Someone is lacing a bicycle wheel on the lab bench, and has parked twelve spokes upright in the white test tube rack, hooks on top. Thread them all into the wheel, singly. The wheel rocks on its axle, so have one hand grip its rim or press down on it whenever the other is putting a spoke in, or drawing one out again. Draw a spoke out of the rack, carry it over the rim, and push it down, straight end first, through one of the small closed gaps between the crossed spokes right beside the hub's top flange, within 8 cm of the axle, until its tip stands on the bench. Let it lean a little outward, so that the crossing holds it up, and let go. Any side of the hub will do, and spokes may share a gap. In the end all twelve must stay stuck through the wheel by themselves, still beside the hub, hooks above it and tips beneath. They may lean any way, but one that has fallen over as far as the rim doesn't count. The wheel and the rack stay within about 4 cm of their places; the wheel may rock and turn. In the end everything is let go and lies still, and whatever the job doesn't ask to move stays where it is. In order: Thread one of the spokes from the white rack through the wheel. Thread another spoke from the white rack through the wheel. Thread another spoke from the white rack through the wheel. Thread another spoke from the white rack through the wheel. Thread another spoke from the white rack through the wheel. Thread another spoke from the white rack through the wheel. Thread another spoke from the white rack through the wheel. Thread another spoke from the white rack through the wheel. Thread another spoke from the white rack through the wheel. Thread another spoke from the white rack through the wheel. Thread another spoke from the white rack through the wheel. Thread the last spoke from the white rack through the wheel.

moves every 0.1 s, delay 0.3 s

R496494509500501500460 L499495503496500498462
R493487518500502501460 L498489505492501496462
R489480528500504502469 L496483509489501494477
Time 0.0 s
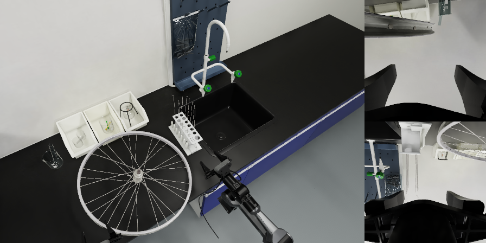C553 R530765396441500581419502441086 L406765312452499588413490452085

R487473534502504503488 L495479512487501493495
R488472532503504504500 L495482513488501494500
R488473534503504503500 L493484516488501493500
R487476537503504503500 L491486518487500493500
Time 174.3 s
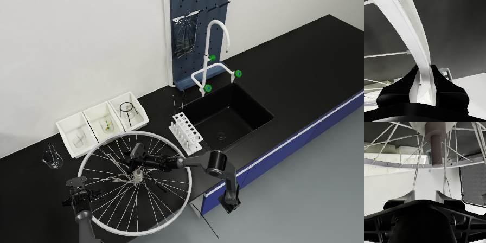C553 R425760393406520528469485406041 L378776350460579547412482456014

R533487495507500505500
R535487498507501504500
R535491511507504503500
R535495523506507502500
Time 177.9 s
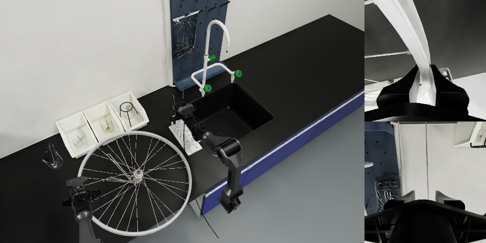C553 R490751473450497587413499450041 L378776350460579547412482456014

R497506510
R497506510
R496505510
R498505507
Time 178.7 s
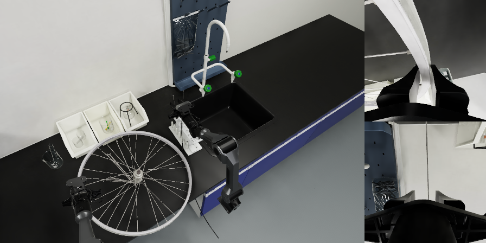C553 R487752478450498587413499450041 L378776350460579547412482456014

R501503502
R501503501
R501502501
hold
hold
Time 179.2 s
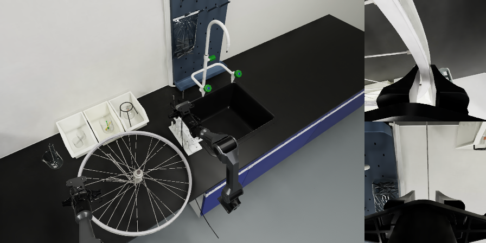C553 R487753479450499587413499450041 L378776350460579547412482456014

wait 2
R500500500501500500495
R500500500500500500495
R500500500500500501490
R500499500501500501490
R500499500501500500490
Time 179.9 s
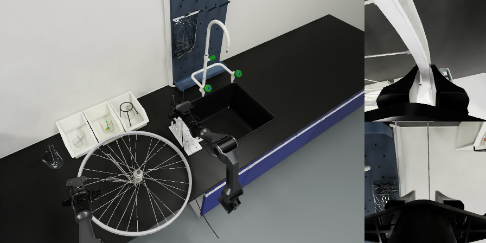C553 R487753479450499587413499450038 L378776350460579547412482456014

R500499500501500500490
R500499500500500500490
R500499499500500501490
R500499499500500500491
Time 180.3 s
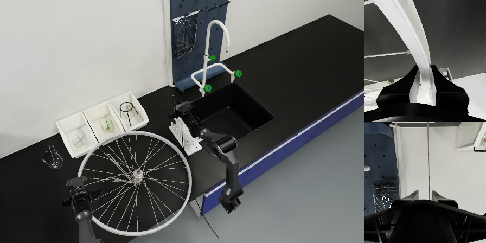C553 R487754479450499587413499450024 L378776350460579547412482456014

R500499500500500500493
R500499500500500500495
R500499500500500500495
hold
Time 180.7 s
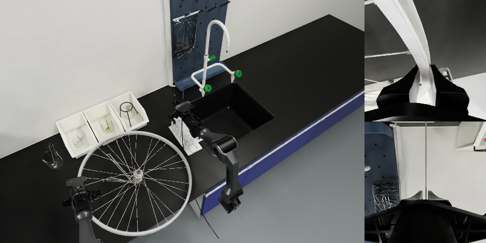C553 R487754479450499587413499450009 L378776350460579547412482456014

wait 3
R501487500500500500505
R502474500
R502455499
R502440498
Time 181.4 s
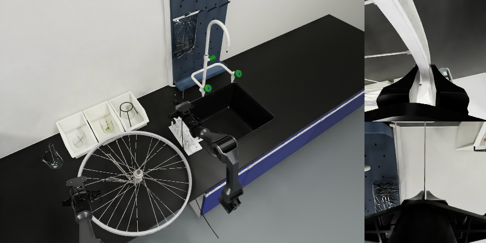C553 R487753479450499587413499450003 L378776350460579547412482456014

R502437497
R502440496
R498454490
R495466485498498500500
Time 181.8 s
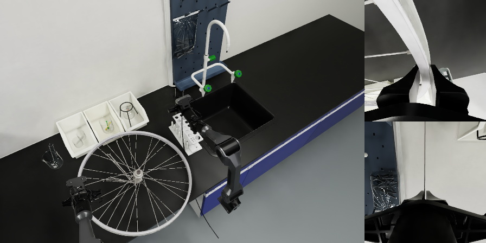C553 R487736480450498587413500450003 L378776350460579547412482456014

R489476476498495500500
R482480468498493500500
R480482466499493500500
R477488464499492500500
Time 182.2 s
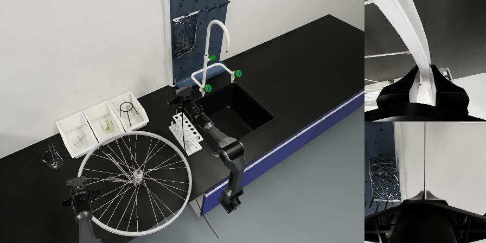C553 R488723477450498587413500450003 L378776350460579547412482456014

R476494463498491500500
R476500463496491499500
R474506463495491499500
R473509463495491499500
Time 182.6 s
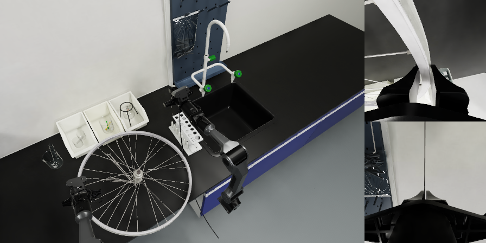C553 R481715466443497582418500443003 L378776350460579547412482456014

R474511464495491500500
R474513464495490500500
R473513464496490499500
R473513465496490499500
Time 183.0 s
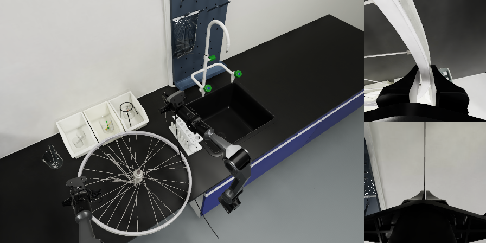C553 R473714454435499576424498435003 L378776350460579547412482456014

R473513464496490499500
R473513464495490499500
R473514465495490499500
R473514464495490500500
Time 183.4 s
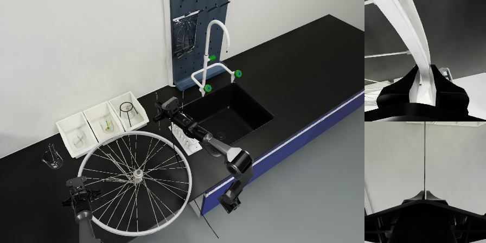C553 R465715442427500568432496427003 L378776350460579547412482456014

R473514463496490500500
R474513464496490500500
R474511464496490500500
R473511464496490501500
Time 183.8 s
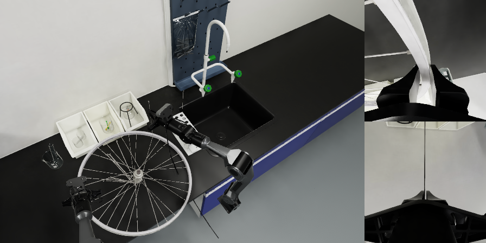C553 R456717428419502558442493419003 L378776350460579547412482456014

R474511465496490501500
R473512465496490501500
R473514466496491500500
R474516470497492499500
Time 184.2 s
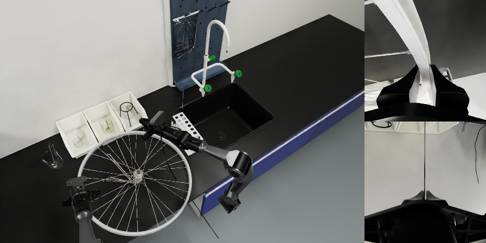C553 R448718415412502548452489413003 L378776350460579547412482456014

R479515478497494499500
R482512483498495500500
R484510485498496500500
R485509486498496500500
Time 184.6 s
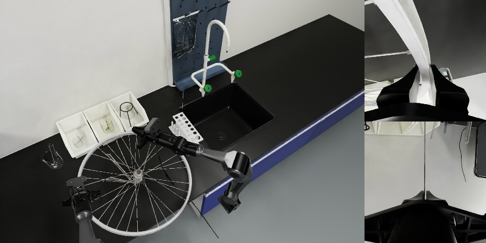C553 R442719405409502541460486410003 L378776350460579547412482456014

R487508488498496500500
R488508491498497500500
R489507492
R489507492499498500500
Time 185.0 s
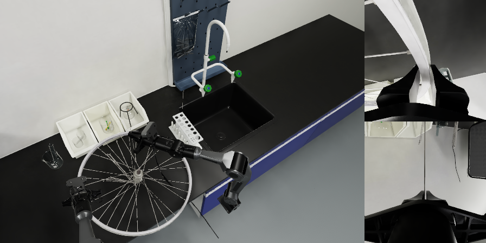C553 R438721400407502536464485408003 L378776350460579547412482456014

R489507492
R490507493499498500500
R492507496
R494506498
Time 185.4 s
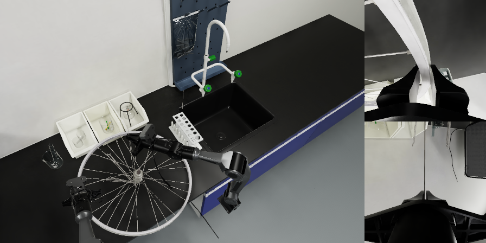C553 R436721397406502534466484407003 L378776350460579547412482456014

R494506499
R495506499
R495506499
R495506499
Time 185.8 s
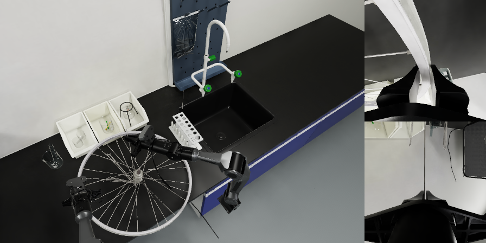C553 R436721396406502533467484407003 L378776350460579547412482456014

R496506499
R497503499
hold
hold
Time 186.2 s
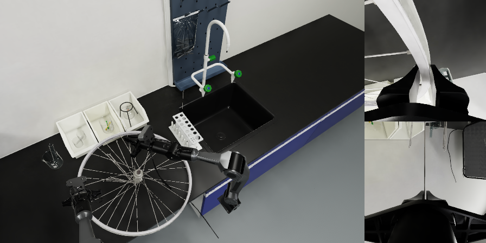C553 R435722396406502533467484407003 L378776350460579547412482456014

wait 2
R498508500499499499500
R495516498
R492529497
R490541497501499498500
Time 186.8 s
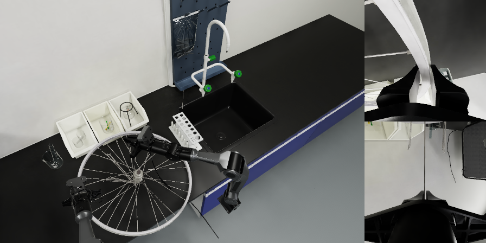C553 R434723396405503532468484407003 L378776350460579547412482456014

R490548498501499499500
R492548499502499500500
R492545499501499498500
R494538498500499497500
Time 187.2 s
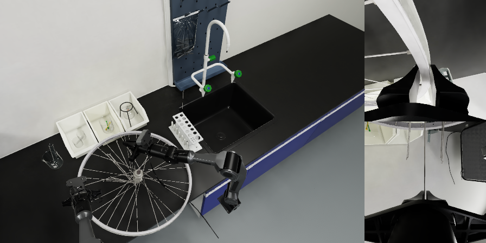C553 R431731395405502531469483407003 L378776350460579547412482456014

R496527498500499497500
R497525498500499495500
R497522498499499494500
R497519497499499494500
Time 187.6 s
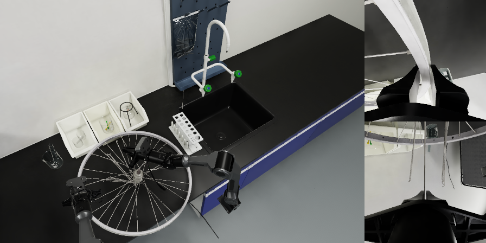C553 R428745395405504530469483406004 L378776350460579547412482456014

R498516498499499494500
R499514498499499495500
R500512498499499495500
R500512498499499495500
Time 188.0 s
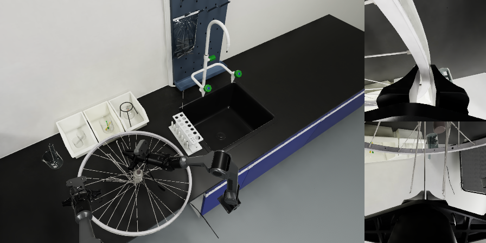C553 R427751394405508530469484406004 L378776350460579547412482456014

R499512498499500495500
R499512498499500495500
R500509499499500496500
R501506500
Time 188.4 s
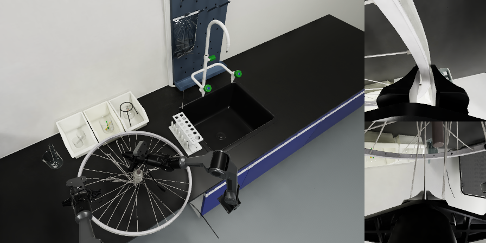C553 R426754394405512529469484406004 L378776350460579547412482456014

R502504500
R502503500
R502502500
R502502500
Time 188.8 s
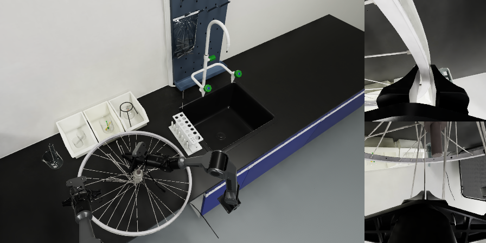C553 R426756394405514529469484406004 L378776350460579547412482456014

R502502500
R502502500
hold
hold
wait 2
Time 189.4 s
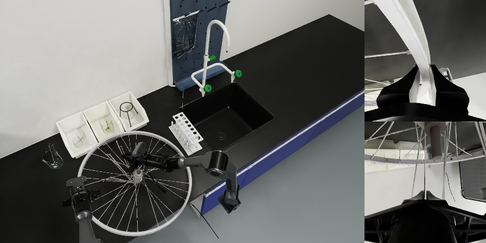C553 R426757394405515529469483406004 L378776350460579547412482456014

R501499500501500500539
R501499500501500500539
R500499500501500501525
R500497500500500501506
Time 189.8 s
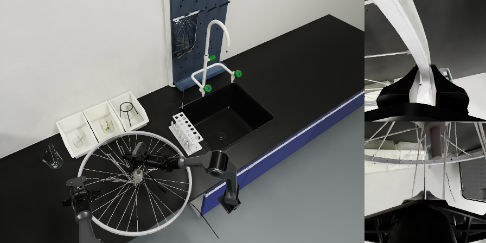C553 R426758394406516529469484406016 L378776350460579547412482456014

R500497500
R500497500
hold
R511495497503500502500
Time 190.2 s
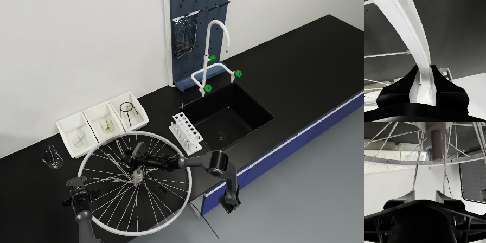C553 R426758394406517529469484406041 L378776350460579547412482456014

R523491493505499504500
R531489494507500504500
R532488497507501504500
R532492509506503503500
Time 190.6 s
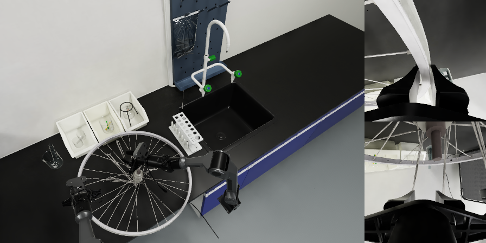C553 R428757393405516529469485406041 L378776350460579547412482456014

R533496521505506502500
R526500522503506501500
R524503526503507500500
R523504530503509500500
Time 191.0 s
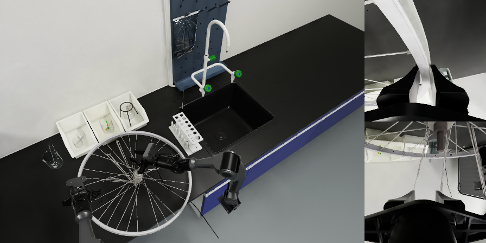C553 R441752394406509532467491406041 L378776350460579547412482456014

R524505533502510499500
R525506535502510499500
R526507537501511499500
R525507537501511499500
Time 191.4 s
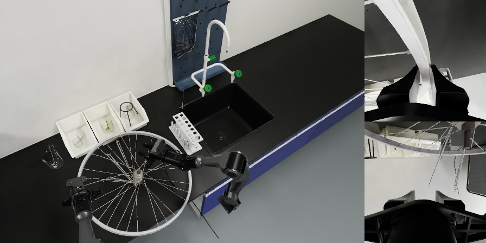C553 R449751401408506539461494408041 L378776350460579547412482456014

R525507537501511499500
R525507537501511499500
R525508536500511499500
R525508537500511499500
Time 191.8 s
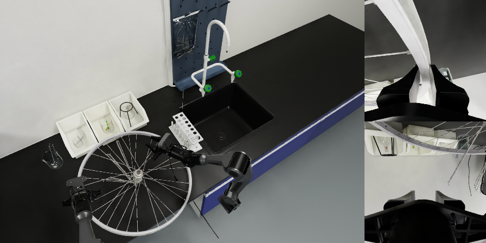C553 R457751413413505550450496413041 L378776350460579547412482456014

R526508537500511499500
R525508537500511499500
R525508536500511499500
R525509537501511499500
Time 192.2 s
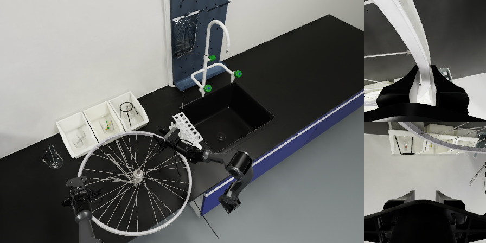C553 R468751426421504562438497421041 L378776350460579547412482456014

R524510537500511499500
R524512538500511498500
R524512538499511498500
R524510538500510499500
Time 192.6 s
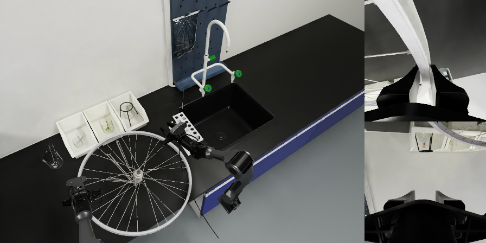C553 R476750436428502570430498428041 L378776350460579547412482456014

R524509539500510500500
R524508540500510500500
R522508538500510499500
R521508539500509499500
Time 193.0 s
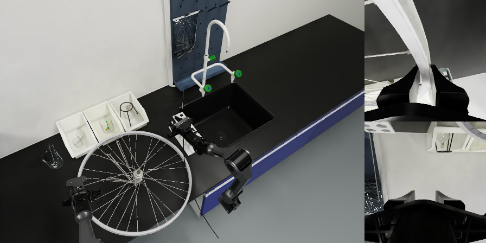C553 R485751447437502578422499437041 L378776350460579547412482456014

R521508541500509500500
R520508540500509500500
R515507541500508500500
R510506539500506500500
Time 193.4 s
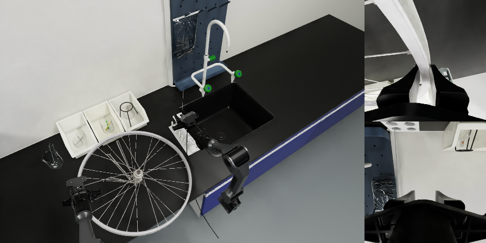C553 R493751459447501585415499447041 L378776350460579547412482456014

R506506532500505500500
R500507527499503500500
R495507523
R494506521
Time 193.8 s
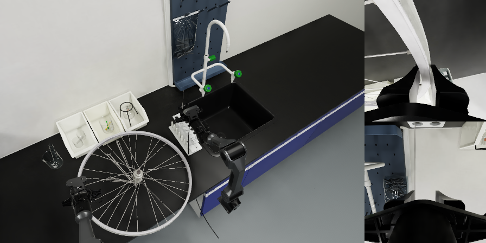C553 R499752473455499589411499455041 L378776350460579547412482456014

R495507517
R495507514
R495506512
R495506512
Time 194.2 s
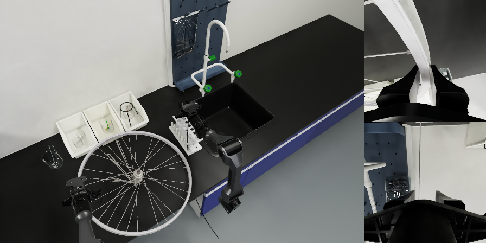C553 R498752478456498590410499456041 L378776350460579547412482456014

R495506511
R495505511
R495505511
R497505508
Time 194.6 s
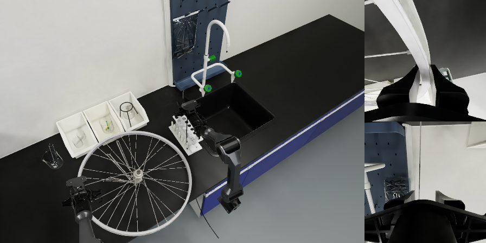C553 R496752481456499590410499456041 L378776350460579547412482456014

R498505506
R499504504
R499504503
R499504503
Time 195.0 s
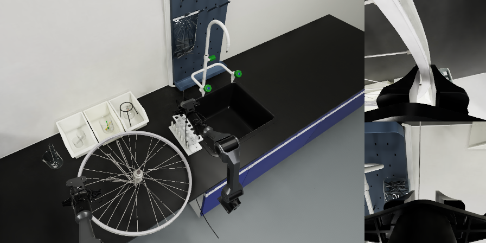C553 R495752484456499590410499456041 L378776350460579547412482456014

R499503503
R499503502
R499502501
hold
hold
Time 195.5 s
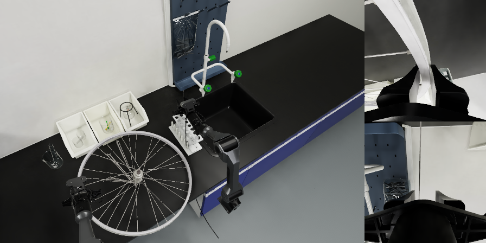C553 R495753484456500590410499456041 L378776350460579547412482456014

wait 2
R500500500500500500495
R500499500500500500495
R500499500500500500490
R500500500500500500490
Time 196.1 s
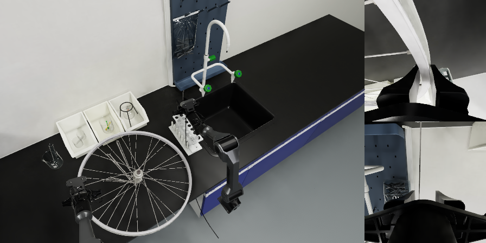C553 R495753484456500590410499456040 L378776350460579547412482456014

R500500500500500500490
R500500500500500500490
R500500500500500500490
R500500500500500500490
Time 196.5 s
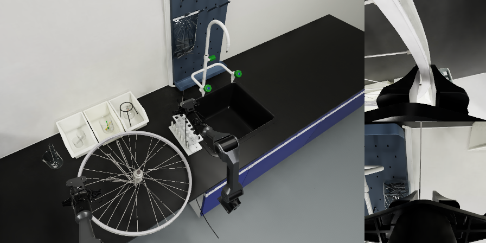C553 R495753484456500590410499456027 L378776350460579547412482456014

R500500500500500500491
R500499500500500500493
R500500500500500500495
R500500500500500500495
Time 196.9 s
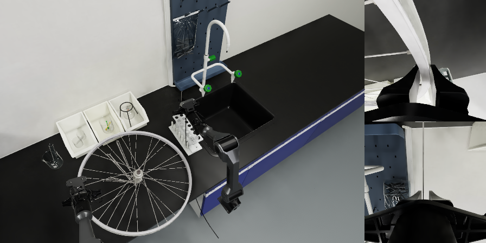C553 R495753484456500590410499456013 L378776350460579547412482456014

hold
hold
hold
hold
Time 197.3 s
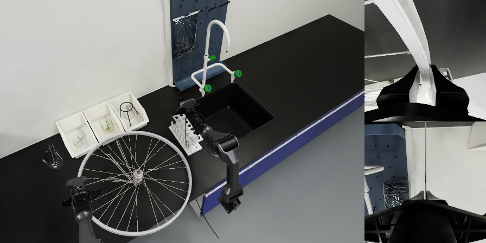C553 R495753484456500590410499456003 L378776350460579547412482456014

R500487498501500500505
R501474496
R501455496
R501439495
R501434495
R501436495
R498450491501499501500
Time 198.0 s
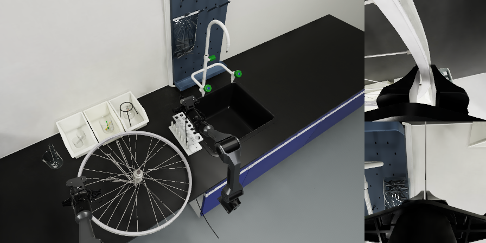C553 R495746484456501590410499456003 L378776350460579547412482456014

R495463486500498501500
R489473477500496500500
R483476469499494500500
R481477467500493501500
